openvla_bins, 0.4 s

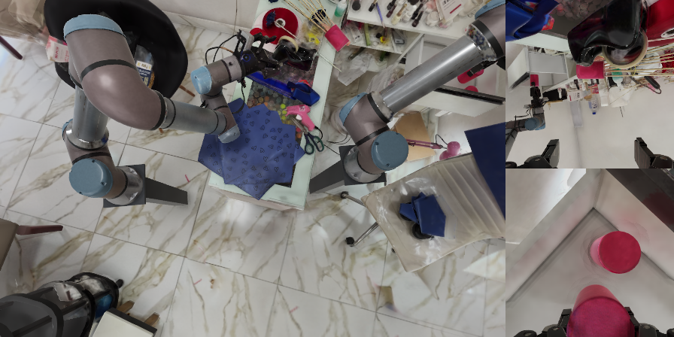R 1003 -441 1159, -3 20 98, -88 46 -12, 56. L 96 -409 877, 86 -45 24, -47 -88 0, 81. Camera 1014, -1 -18 -98

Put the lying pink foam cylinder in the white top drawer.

128 128 129 128 128 129 47 128 128 128 128 128 128 234
